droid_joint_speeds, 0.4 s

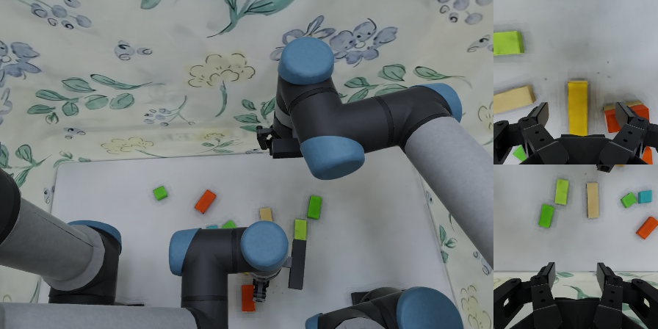R joints -168 -102 122 -110 -90 192, 344 -102 220, 0 0 -100, 0 100 0, 50. L joints -271 -89 142 -144 -90 10, 126 -37 50, 0 0 -100, -98 19 0, 80. Camera 9 -10 931, 40 0 -92, -5 -100 -2

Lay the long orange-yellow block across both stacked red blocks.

[0.00, 0.00, 0.00, 0.00, 0.00, 0.00, 0.41, 0.00, -0.01, 0.00, 0.01, 0.00, 0.00, 0.09]
